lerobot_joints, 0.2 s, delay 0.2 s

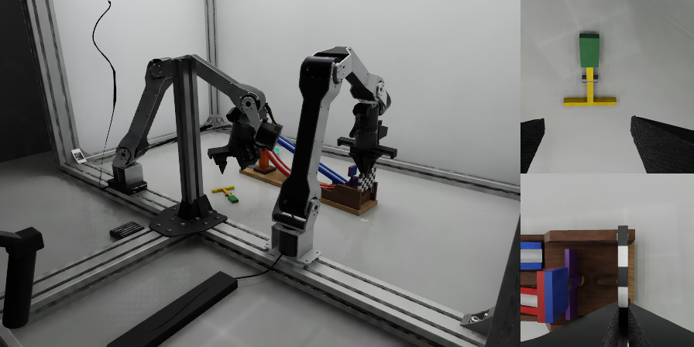R joints 2 105 76 -53 1 8, 369 -283 112, 15 -1 -99, -8 -100 0, 6. L joints -66 118 88 -80 -22 45, 185 45 103, 21 45 -87, -91 42 0, 63. Camera -594 -693 500, 72 59 -36, 63 -78 0
{"right_j1.pos": 2.0, "right_j2.pos": 104.5, "right_j3.pos": 76.3, "right_j4.pos": -52.8, "right_j5.pos": 1.2, "right_j6.pos": 7.9, "right_grip.pos": 6, "left_j1.pos": -66.0, "left_j2.pos": 117.9, "left_j3.pos": 87.5, "left_j4.pos": -80.4, "left_j5.pos": -22.4, "left_j6.pos": 44.5, "left_grip.pos": 72}

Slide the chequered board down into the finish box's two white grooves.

{"right_j1.pos": 1.9, "right_j2.pos": 105.2, "right_j3.pos": 74.3, "right_j4.pos": -50.0, "right_j5.pos": 1.3, "right_j6.pos": 7.6, "right_grip.pos": 0, "left_j1.pos": -66.0, "left_j2.pos": 117.9, "left_j3.pos": 87.5, "left_j4.pos": -80.4, "left_j5.pos": -22.4, "left_j6.pos": 44.5, "left_grip.pos": 71}
